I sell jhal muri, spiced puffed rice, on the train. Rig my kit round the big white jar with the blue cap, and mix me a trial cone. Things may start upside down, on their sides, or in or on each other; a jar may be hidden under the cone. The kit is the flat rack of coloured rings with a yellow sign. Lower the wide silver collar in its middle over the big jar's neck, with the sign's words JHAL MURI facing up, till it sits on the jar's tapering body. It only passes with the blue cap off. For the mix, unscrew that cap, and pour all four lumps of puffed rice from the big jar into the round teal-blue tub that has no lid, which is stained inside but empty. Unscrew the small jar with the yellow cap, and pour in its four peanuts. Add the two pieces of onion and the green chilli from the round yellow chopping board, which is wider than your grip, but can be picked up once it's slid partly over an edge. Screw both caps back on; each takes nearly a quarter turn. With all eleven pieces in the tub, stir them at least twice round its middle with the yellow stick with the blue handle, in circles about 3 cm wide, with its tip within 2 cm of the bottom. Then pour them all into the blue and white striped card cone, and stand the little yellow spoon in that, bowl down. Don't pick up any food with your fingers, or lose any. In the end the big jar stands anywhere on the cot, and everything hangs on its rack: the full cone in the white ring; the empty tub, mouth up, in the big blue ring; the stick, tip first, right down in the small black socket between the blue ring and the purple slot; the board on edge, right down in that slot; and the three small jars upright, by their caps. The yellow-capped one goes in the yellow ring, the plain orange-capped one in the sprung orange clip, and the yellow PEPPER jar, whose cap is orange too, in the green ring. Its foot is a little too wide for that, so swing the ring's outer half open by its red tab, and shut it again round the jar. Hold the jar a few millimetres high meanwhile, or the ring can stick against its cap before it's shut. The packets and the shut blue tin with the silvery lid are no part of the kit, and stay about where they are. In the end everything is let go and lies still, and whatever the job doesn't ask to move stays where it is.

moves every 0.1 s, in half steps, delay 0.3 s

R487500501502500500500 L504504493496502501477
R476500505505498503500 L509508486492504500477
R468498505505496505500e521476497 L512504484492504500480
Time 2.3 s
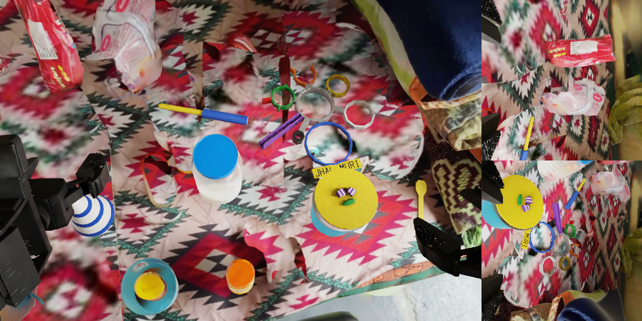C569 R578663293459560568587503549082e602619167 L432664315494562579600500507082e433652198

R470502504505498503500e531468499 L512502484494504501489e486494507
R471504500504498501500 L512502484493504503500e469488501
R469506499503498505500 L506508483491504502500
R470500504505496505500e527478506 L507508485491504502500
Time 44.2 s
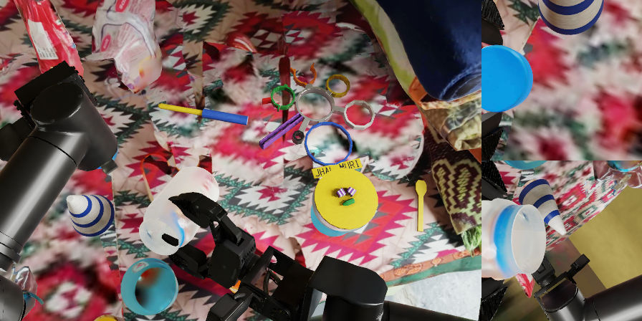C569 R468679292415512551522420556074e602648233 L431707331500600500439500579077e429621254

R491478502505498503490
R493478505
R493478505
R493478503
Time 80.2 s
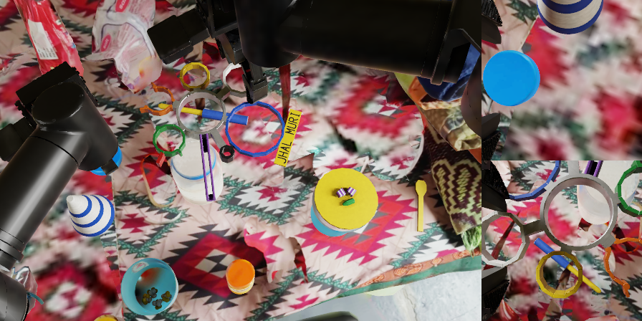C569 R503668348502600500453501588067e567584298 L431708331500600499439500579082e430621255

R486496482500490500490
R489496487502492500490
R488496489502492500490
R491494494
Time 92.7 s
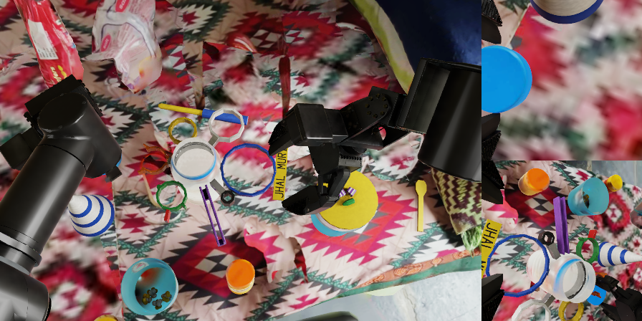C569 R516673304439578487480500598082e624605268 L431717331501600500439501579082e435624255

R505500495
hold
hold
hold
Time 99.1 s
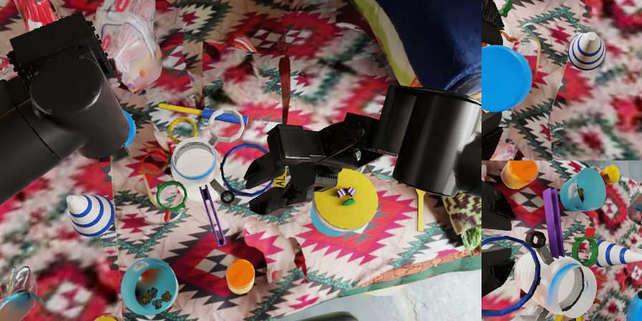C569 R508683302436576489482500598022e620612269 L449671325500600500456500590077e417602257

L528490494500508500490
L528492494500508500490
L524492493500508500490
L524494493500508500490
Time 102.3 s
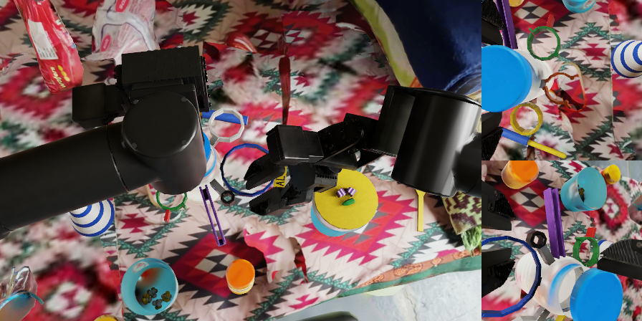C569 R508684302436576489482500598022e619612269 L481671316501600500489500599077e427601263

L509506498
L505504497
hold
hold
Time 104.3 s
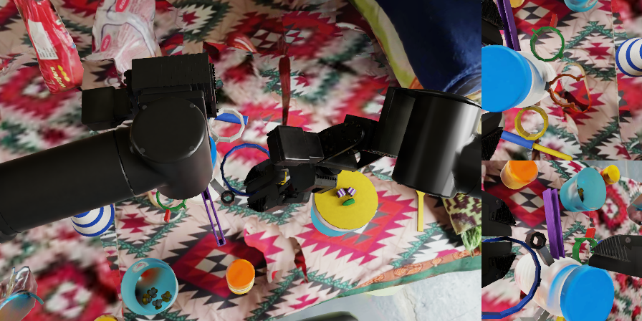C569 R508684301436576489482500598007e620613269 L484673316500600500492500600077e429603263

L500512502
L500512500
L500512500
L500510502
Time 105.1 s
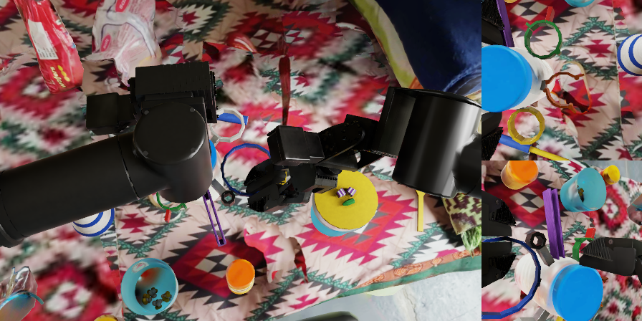C569 R508684301436576488482500598007e620612269 L483678316500600500492500600077e429606262

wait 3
L500500500500522500490
R500502500 L500500500500542500490
L496500499500550500490
L497500497500552500490
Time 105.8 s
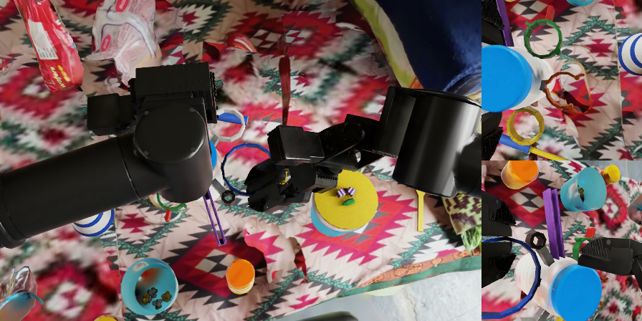C569 R508684301436576489483500598007e620612269 L484678316501600500498500600077e428606262

R498502500 L497500497500552500490
R498504500 L497500497500550502490
R498504500 L496500499500550502490
R498504500 L496500499498552500490
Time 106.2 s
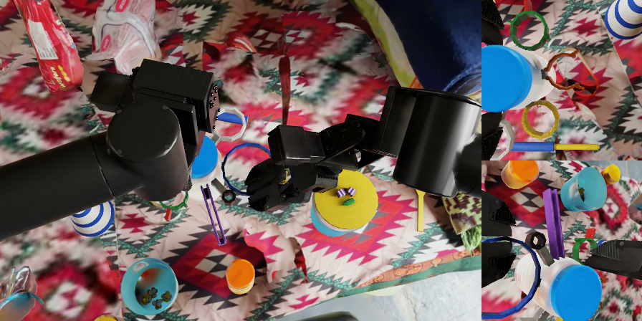C569 R508684301436576489483500598007e620612269 L484678316501600501535499594077e423603260

R498504500 L496500499498550500490
R500506500 L497500497500550500490
R500504500 L498500498500550500490
L498500500500552500490
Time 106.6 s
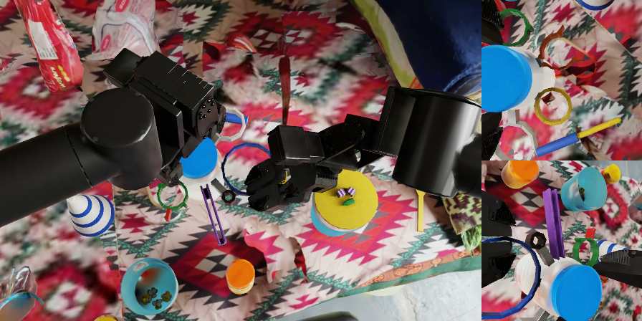C569 R508684302436576489483500598007e620613269 L484678316500600500563499578077e420600259

L498500500500552500490
L500500500500552500490
L500498500500550502490
L500498500500550502490
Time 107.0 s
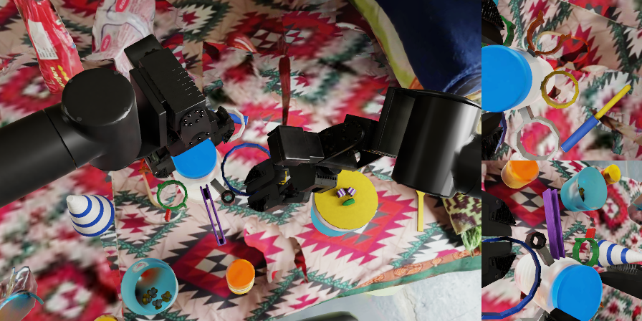C569 R508684301435575488482500598007e619613269 L483678316501600501589499545077e420597260

L500498500500552500490
L500498500500552500490
L500498498500552500490
L500498498500552502490
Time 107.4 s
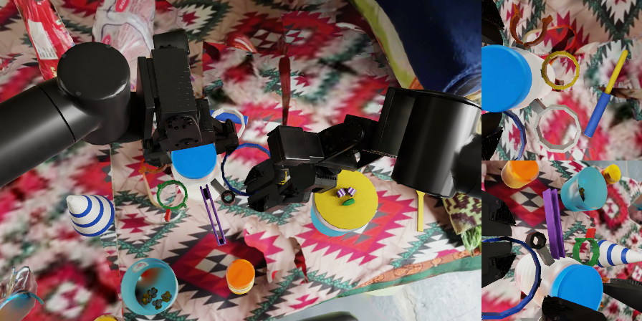C569 R508684301435575488482500598007e619613269 L483678316501600500599499510077e424594263

L500498498500530502490
R503502505 L498498498500510502490
R503502505
R503500505
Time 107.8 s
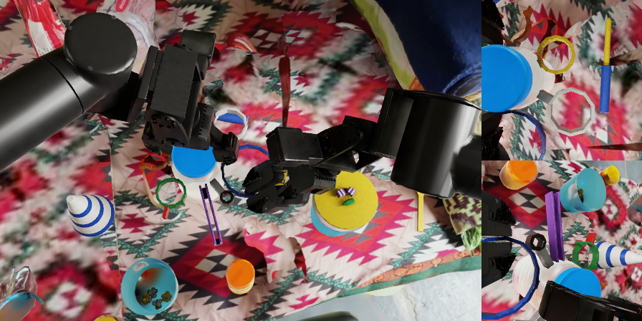C569 R507685301435575488482500598007e619613269 L483678316500600501598500480076e429592266

R503500505
R503500505
R503500505
R503500505
R502500502500500500516 L498500498500502500514
R502500500500500500516 L500500500500500500507
R502500502500500500513 L500500500500500500506
R498498498500500500506
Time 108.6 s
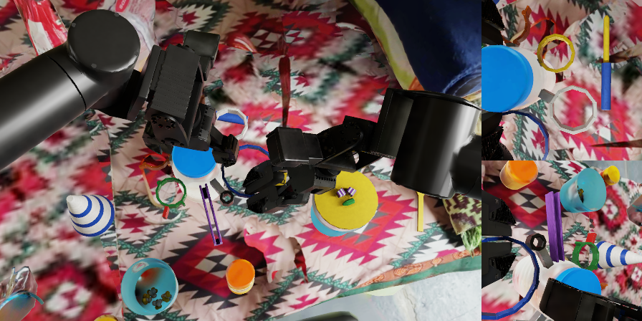C569 R507685301435575488482500598008e619613269 L483678316500600501598500479076e430591267

hold
R498496498
R498496498
R498496498
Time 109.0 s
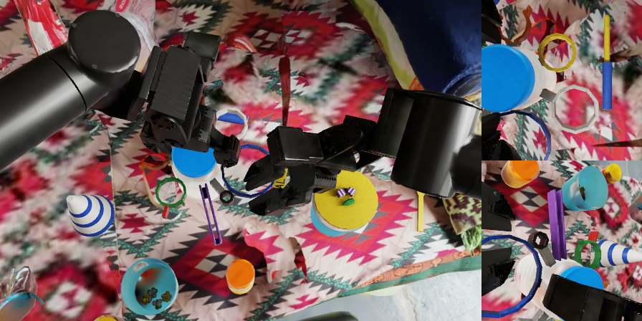C569 R508685302436576489483500598021e619613269 L483678316500600500598500478082e430591267

R498496498
R498496498
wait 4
L498488500
R502498500 L498476498502500498500
R504496501 L496468499
R504496501 L494468499504502499500
L496470499
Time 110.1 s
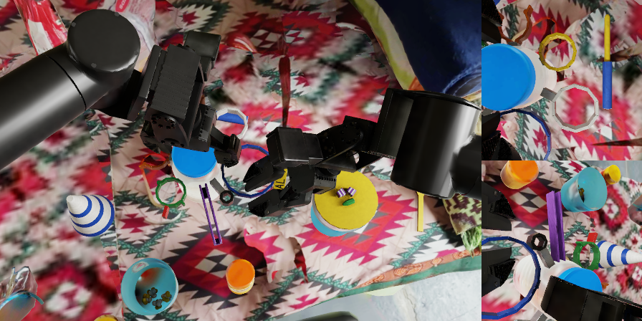C569 R507685301435576488482500598021e619613269 L484676315501600501598499479082e429590266

R502496500 L493472494511504496500
R504494501 L492474490518506492500
R504494501 L490480490516504493500
R506496501 L490492481520506492500
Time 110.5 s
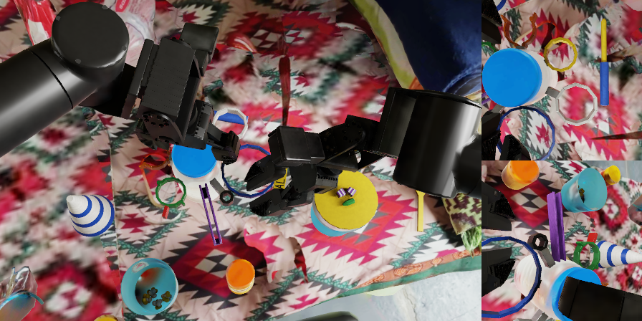C569 R508684301436576488482500598021e620612269 L484671315503600505597499477082e424588264

R506494501 L489500475527510488500
R503496503 L488504479518506492500
R502494500 L490502479520506492500
R504494501 L493500478527510488500
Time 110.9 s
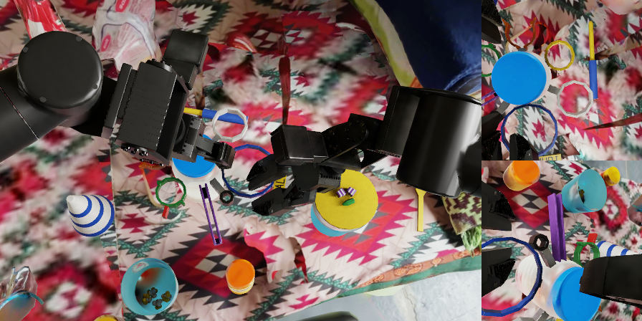C569 R509683301436576488482500598021e621612268 L482668312510597521596496471082e413589256

R504494501 L487502477518506492500
R502494502 L489502477518506492500e463526447
R502494500 L491500477525508489500e458528433
R504494501 L485506474520506492500
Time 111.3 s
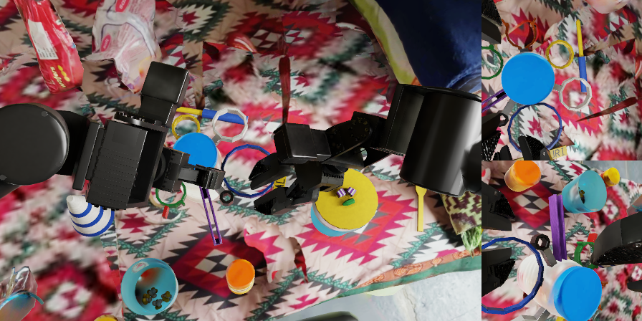C569 R510682301436576488482500598021e621611268 L480668308517592534594495466082e401594245

R504496501 L490502473516506493500
R502496500 L490500473516506493500
R502496500 L484502470516504493500
R502494500 L486504470516504493500
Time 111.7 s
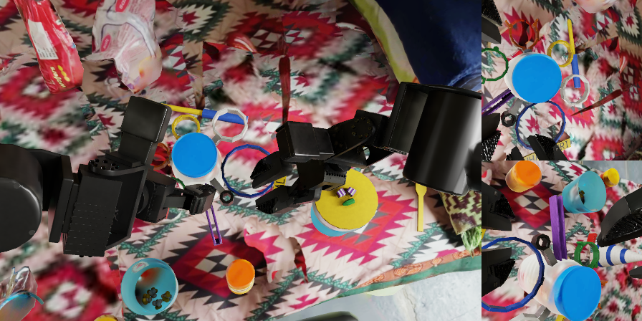C569 R511681302436576488482500598021e622610268 L479667305526585547592494460082e394597233

R502494502 L486504470513504495500
R502496502 L487504468512504494500
R502498500 L487504466512504494500
R502496500 L485506466512504494500
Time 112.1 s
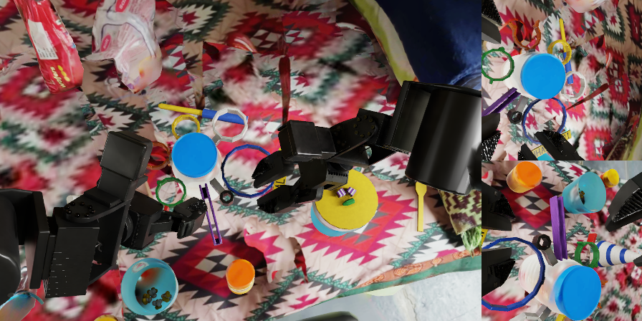C569 R511681302436576488482500598021e622610268 L477667301531578555590495457082e389597222

R502496500 L487506466512504494500
R502496500 L485506468511504496500
R502496500 L485506466511504496500
R500496500 L485506466512504494500
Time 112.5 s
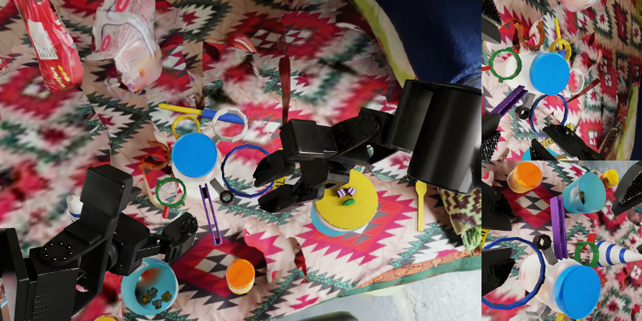C569 R512680302436576488482500598021e623609268 L474666295537570562588495453082e386596208

R502496502 L488508464512504494500
R502496500 L487508466512504494500
L491508475505502497500
R500496500 L489508475504502499500
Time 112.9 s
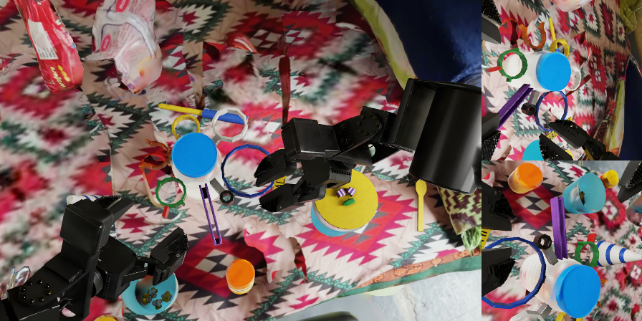C569 R512680302436576488482500598021e623609267 L472666290541562567586497450082e384593198

L492502474509502496500
R502496502 L485508466509502496500
R502496500 L485508466509502496500
R502496500 L485508468511502496500
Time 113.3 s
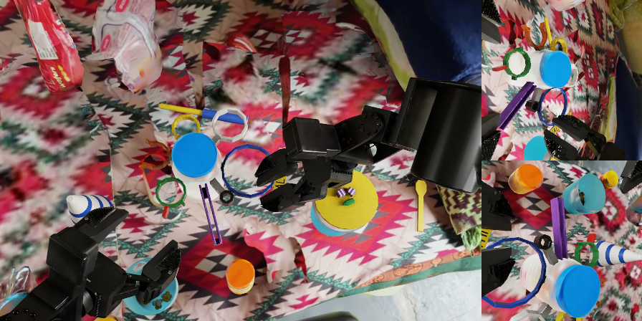C569 R513679302436576488482500598021e623608267 L470666286544557570585498448082e384591191

L489508475507502497500
R500498502 L490510473503498497500
R500496502 L488504473505496497500
R502496500 L485508466504496499500
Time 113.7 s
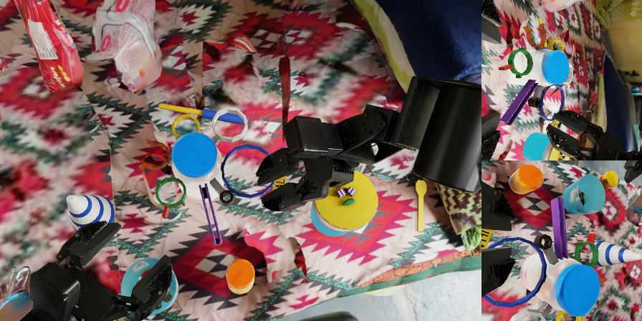C569 R513679302436576488482500598021e624608267 L468666280548549573584499446082e385588184

R502496500 L485506468506496499500
R502498500 L485506468507496497500
R502498500 L485508468505496497500
L489508475
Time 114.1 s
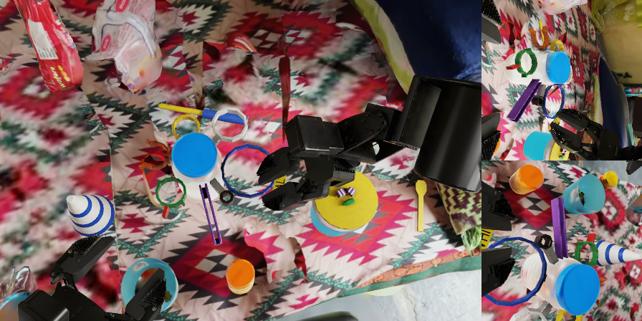C569 R513678302436576488482500598021e624608267 L466666275547544577585501448082e385586181

R500498500 L491506475502494500500
R500496500 L487502475504492499500
L487506466502492498500
R502496502 L485506468502490500500
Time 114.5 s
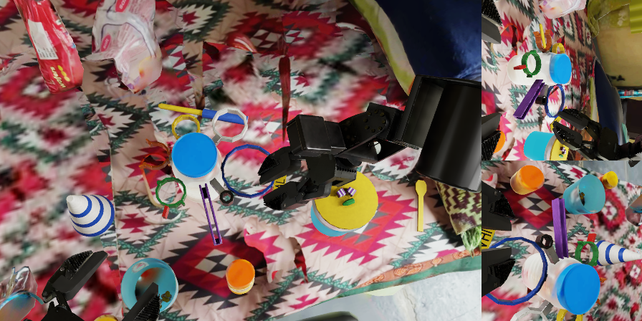C569 R514678302436576488482500598021e624607267 L464666271545540580587501450082e386585179

L487506466502490500500
L487506466502492498500
R500498500 L487506466502492498500
L491506475500494500500
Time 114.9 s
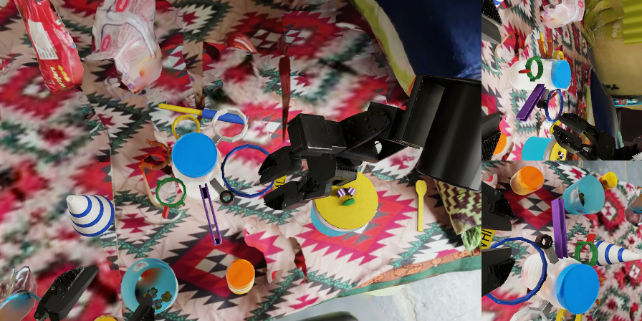C569 R514677302436576488482500598021e624607267 L461666266540537584590502456082e386584177

R502498500 L493506476500494500500
R502496500 L489504475504490499500
L489508469502490498500
R500498500 L493508466502492498500
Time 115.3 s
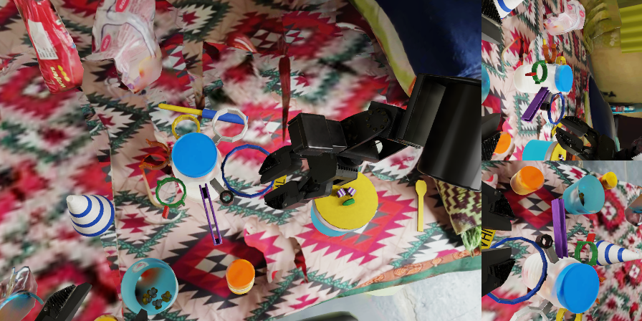C569 R514677302436576488482500598021e625607267 L459666261536535587592503461082e386584177

R502498500 L491506467502490498500
L491508467502492498500
R502496500 L491508469502492498500
L492514472502490498500
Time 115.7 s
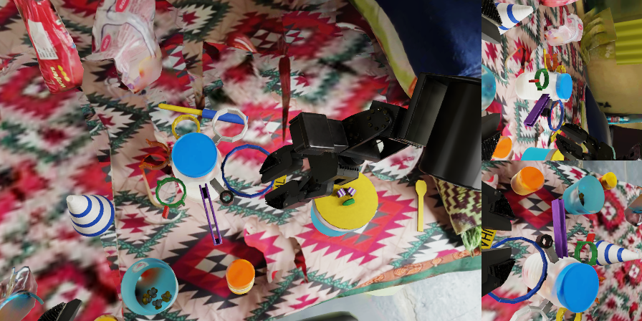C569 R515677302436576488482500598021e625607267 L456666256530532590595503468082e386586177

R502496500 L496520474502490498500
L497522475502492498500
R502496500 L496522474502492498500
L496522474502492498500
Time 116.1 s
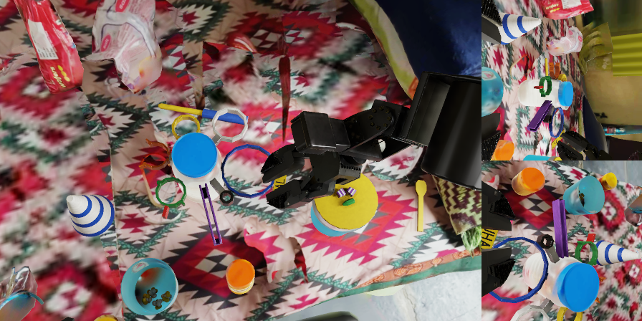C569 R515676302436576488482500598021e625606266 L453669251522529593597503476082e386591179

R500496502 L496522474502492498500
L498516481
R500498500 L501520486500496498500
R502498500 L497524487502492498500
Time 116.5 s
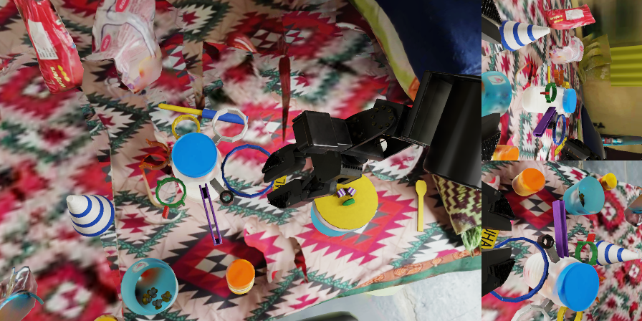C569 R515676302436576488482500598021e625606266 L451672247516526595598503483082e387598182

L501528486502494498500
R502498500 L501528486502494498500e513536499
L499528487502494498500e514536493
R500498500 L497530485502492498500
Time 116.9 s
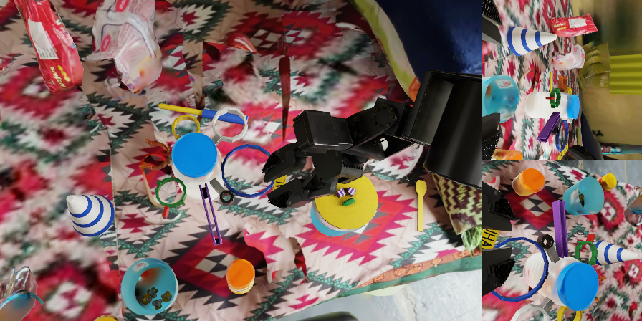C569 R516675302436576488482500598021e626606266 L451677244512524596599503487082e388604185

R500496500 L499528487502492498500
L502522490
L500522490502496500500
R502498500 L498524489502492500500
